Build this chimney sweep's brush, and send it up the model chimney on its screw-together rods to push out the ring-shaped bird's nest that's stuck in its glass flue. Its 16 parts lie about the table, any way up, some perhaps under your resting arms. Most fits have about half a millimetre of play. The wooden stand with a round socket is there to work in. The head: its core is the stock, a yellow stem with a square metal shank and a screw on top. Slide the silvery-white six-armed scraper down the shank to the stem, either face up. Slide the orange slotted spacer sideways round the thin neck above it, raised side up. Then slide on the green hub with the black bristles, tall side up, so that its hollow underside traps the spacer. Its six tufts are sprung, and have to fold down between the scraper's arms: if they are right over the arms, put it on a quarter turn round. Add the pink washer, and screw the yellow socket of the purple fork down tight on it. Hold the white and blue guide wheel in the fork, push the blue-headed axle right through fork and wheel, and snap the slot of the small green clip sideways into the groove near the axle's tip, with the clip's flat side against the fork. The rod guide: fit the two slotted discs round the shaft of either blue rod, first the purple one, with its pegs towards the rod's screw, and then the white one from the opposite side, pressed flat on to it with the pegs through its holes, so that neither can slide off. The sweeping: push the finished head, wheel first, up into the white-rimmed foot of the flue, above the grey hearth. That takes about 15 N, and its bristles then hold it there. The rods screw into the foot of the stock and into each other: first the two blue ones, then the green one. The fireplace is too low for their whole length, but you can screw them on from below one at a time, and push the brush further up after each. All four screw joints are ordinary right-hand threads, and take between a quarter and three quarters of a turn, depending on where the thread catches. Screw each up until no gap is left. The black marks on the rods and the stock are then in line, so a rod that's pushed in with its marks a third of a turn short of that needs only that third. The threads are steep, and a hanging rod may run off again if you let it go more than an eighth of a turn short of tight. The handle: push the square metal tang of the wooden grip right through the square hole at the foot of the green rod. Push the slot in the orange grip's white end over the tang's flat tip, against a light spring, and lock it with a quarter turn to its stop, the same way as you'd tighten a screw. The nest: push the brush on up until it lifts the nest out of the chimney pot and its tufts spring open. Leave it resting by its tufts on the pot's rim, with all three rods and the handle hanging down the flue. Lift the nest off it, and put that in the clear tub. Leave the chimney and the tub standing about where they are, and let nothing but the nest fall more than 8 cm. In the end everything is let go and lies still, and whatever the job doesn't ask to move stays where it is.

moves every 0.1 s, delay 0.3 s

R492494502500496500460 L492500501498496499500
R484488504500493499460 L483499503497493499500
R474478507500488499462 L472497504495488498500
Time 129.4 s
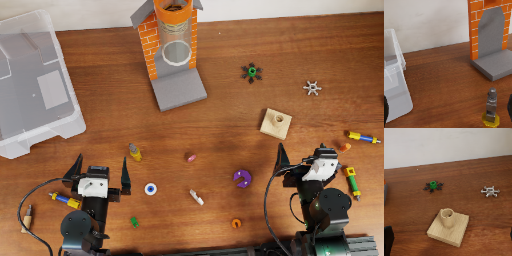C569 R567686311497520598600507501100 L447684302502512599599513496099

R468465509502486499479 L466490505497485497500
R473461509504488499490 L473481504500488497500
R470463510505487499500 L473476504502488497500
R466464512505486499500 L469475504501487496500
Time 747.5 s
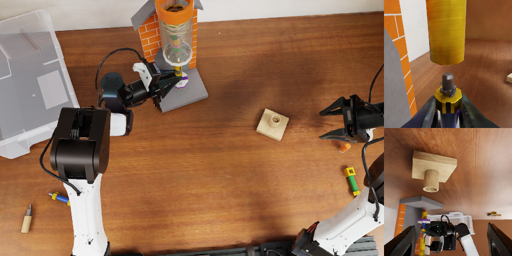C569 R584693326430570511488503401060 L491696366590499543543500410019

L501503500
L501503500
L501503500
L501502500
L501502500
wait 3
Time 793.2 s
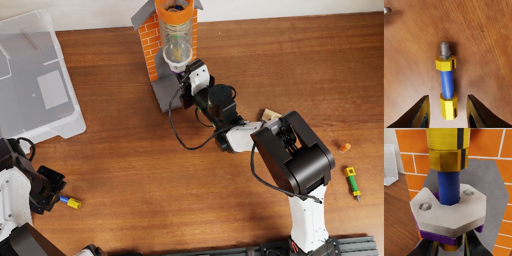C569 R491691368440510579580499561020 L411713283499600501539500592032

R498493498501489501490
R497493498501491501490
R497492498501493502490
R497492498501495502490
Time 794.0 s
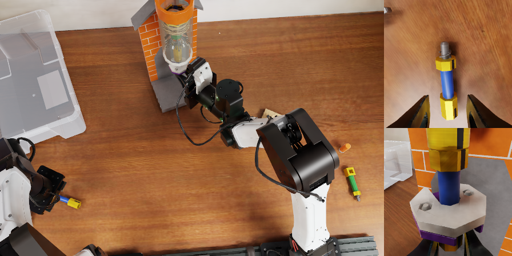C569 R491692367431511571572499570020 L411713283499600501539500592032

R497492499501498502490
R497492499501498502490
R497492499502498502490
R497492499501498502490
R497492499501498501490
R497492499502498501490
R497492499502498501490
R497492499
R497492499
R497492499
R497492499
R497489499
R498486499
R498482499
R498479499
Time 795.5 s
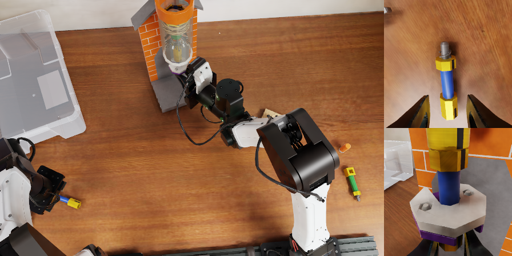C569 R491692367430511571571499570020 L411713283499600501539500592032

R499475499
R500472499502501502490
R500469499503501502490
R500465500504501503490
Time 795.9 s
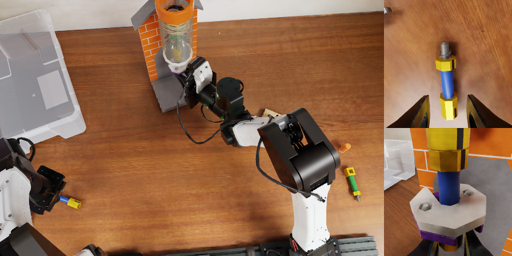C569 R490692367429512570570500571020 L411713283499600501539500592032

R500462500505502503490
R500459501506502504490
R500456501507502504490
R501452502507502504490
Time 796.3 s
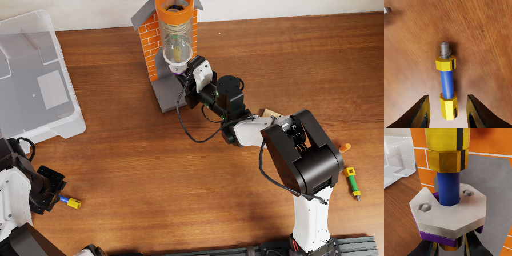C569 R491691366429515569570501572020 L411713283499600501539500592032

R501449502508503504490
R501446503509503505490
R500450504510503506490
R500453504510503506490
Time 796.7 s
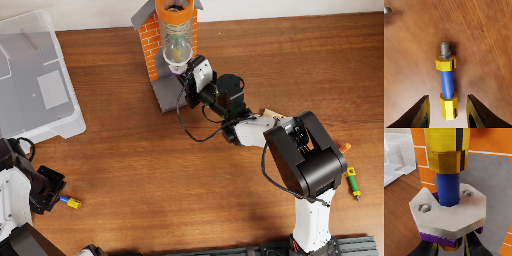C569 R491691366429518568570502572020 L411713283499600501539500592032

R500457504510503506490
R500456504510503506490
R500457504510503506490
R500457504510503506490
R500457504510503506490
R500457504510503506490
R500457504509503506490
R500461503508502505490
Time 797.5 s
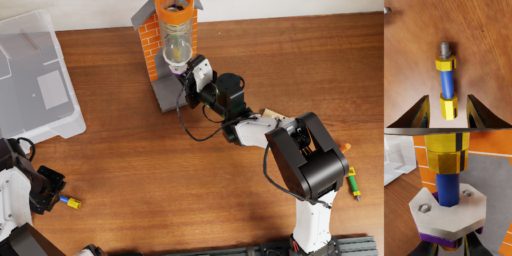C569 R491691366430519568570502572020 L411713283499600501539500592032

R500465502507502504490
R500471502506502504490
R500474501505502504490
R500475501505502503490
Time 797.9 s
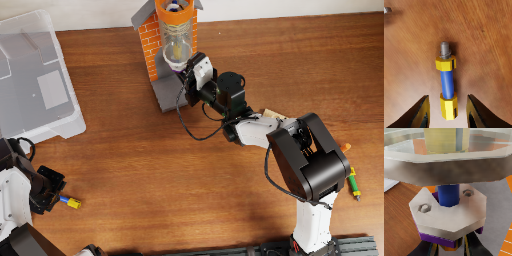C569 R491687366429516569570501571020 L411713283499600501539500592032

R500475501505502503490
R500475501505502503490
R500475501505502503490
R500475501505502503490
R500475501505502503490
R500478501504501503490
R499485501503500502490
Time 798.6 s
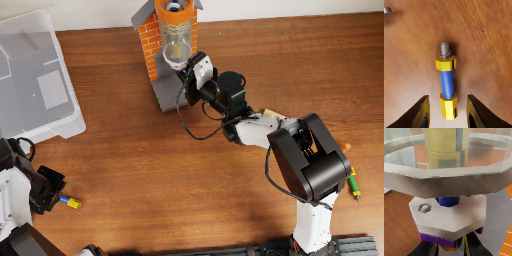C569 R491686366430515569570500571020 L411713283499600501539500592032

R500494500
hold
hold
R500498499
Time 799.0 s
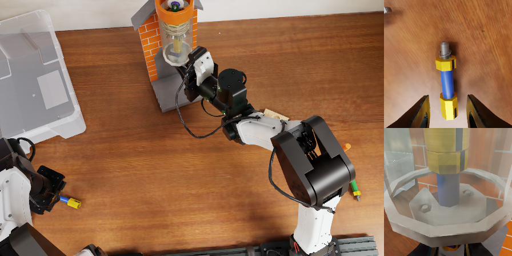C569 R491680367430510571571499570020 L411713283499600501539500592032

R500495499
R500493499
R500491499
R499489499
R499488499
R499493499
R499498499
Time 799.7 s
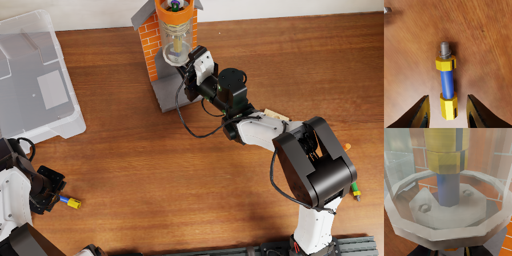C569 R491680367430511571571499570020 L411713283499600501539500592032

R499498499
R499498499
R499498499
R499498499
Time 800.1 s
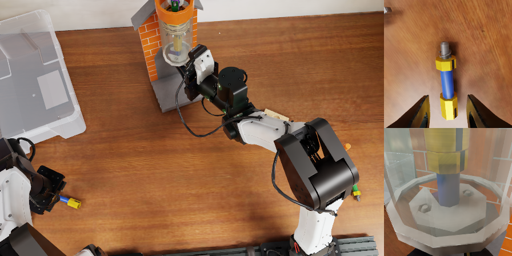C569 R491679367430511571571499570020 L411713283499600501539500592032

R499498499
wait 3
R500502500
R500505500
R500508500
R500509500
R500510499
R500511499499500499516
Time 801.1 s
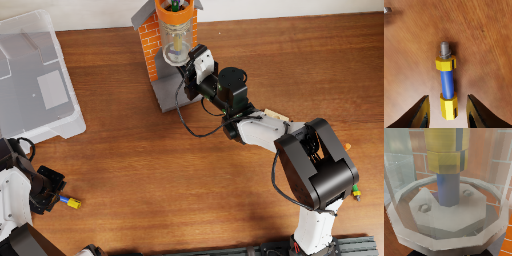C569 R491678367431510571572499570020 L411713283499600501539500592032

R500511499499500499516
R500513500499500499511
R504513502
R504514502
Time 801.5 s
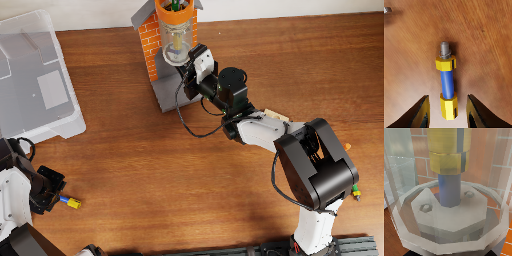C569 R490677366430509571571499570029 L411713283499600501539500592032

R504513502
R504513503
R504513503
R504513503
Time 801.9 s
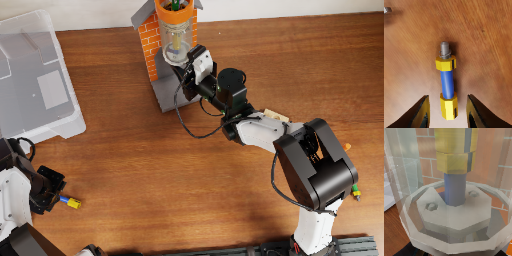C569 R490677366429508570571500571035 L411713283499600501539500592032

R504513503
R504513503
R502513502
R501513501
R502513501498500498500
R502513501498500498500
R502513501497500498500
R502513501497501498500
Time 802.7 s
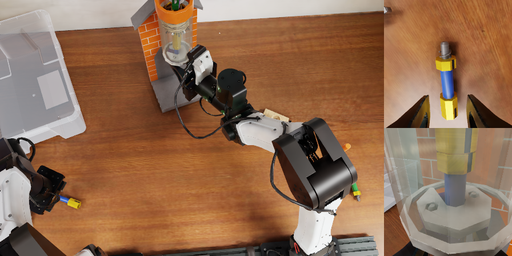C569 R490677366429507570571499571035 L411713283499600501539500592032

R502513501497501498500
R502513501497501498500
R502513501497500498500
R502512501497500498500
R506513496498500498500
R510514492497501498500
R515514488497501498500
R518515486496501497500
R516517488495501496500
R515519489494500496500
R514521489494500496500
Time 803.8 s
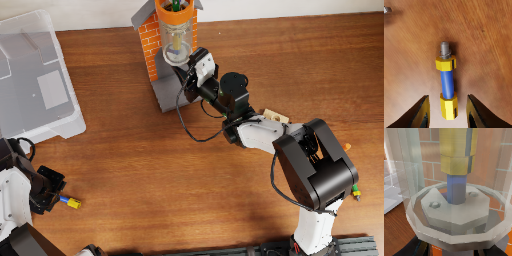C569 R491676364429504571571499571035 L411713283499600501539500592032

R514522488494500496500
R512523490493500496500
R511525490493499495500
R511526490493499495500
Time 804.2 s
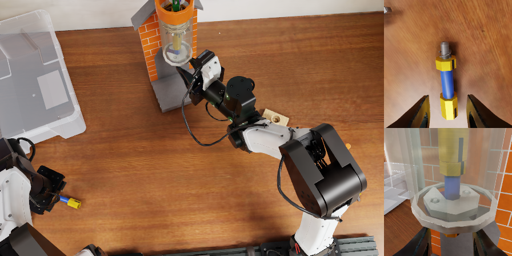C569 R494674362430503571571498570035 L411713283499600501539500592032

R511527488493499495500
R510529488492499495500
R508529489492499495500
R505535491490499494500
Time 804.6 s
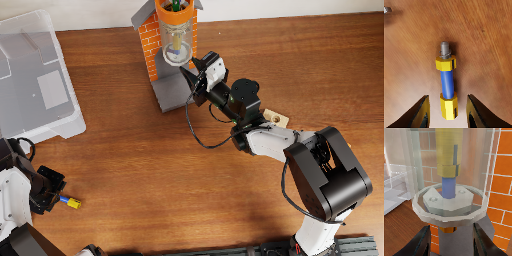C569 R497673360431502572572498569035 L411713283499600501539500592032

R505546493488499493500
R505551494486499492500
R505551494486499492500
R505551495486499492500
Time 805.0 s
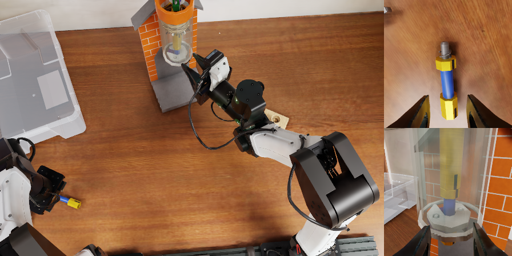C569 R498667359430496572572496569035 L411713283499600501539500592032

R505551495486499492500
R505551495486500492500
R505551495486500492500
R506551495486500492500
